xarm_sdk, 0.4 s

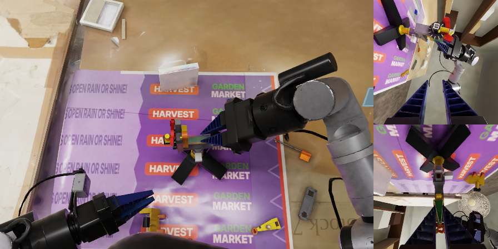R 377 1 175, -16 64 -76, -96 -27 -2, 15. L 213 91 209, 64 -75 -16, 27 2 96, 32. Camera 153 -4 862, 34 7 -94, 21 -98 0
right.set_servo_cartesian([376.9, 0.5, 174.7, -178.2, 40.9, -73.4])
right.set_gripper_position(125)
left.set_servo_cartesian([213.4, 90.6, 208.6, 99.5, 12.7, 42.3])
left.set_gripper_position(260)

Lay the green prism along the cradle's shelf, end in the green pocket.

right.set_servo_cartesian([375.9, 1.9, 174.5, -178.3, 40.8, -73.2])
right.set_gripper_position(281)
left.set_servo_cartesian([213.5, 90.5, 208.6, 99.5, 12.7, 42.3])
left.set_gripper_position(267)
